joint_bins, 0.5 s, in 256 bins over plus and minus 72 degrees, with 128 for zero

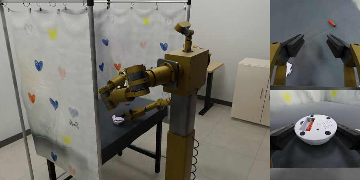R joints 112 -107 -116 -47 45 6 -51, 391 201 19, 58 75 -32, 79 -61 -1, 85. L joints 22 85 -12 -79 -44 72 -59, 522 -4 92, 39 -40 -83, -53 -83 15, 59. Camera -675 1445 875, 55 -76 -34, -81 -59 0

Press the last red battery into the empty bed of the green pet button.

128 128 128 128 128 128 128 125 137 133 136 164 115 63 201 168
